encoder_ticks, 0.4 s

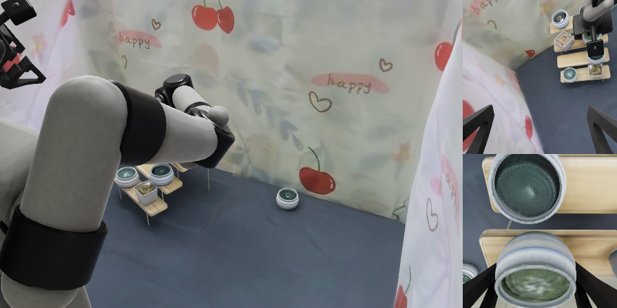R joints -53 -3 -55 -60 -52 -21 -80, 519 101 180, 13 -5 -99, 33 94 0, 64. L joints -152 100 -117 -134 89 56 7, 272 257 492, 76 2 -65, -31 -86 -39, 89. Camera -208 -458 818, 71 39 -58, 48 -88 0
1449,2012,1424,1362,1460,1811,1135,64,315,3190,718,518,3063,2688,2130,89

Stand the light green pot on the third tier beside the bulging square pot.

1449,2012,1424,1362,1460,1811,1135,78,315,3190,718,518,3063,2688,2130,90
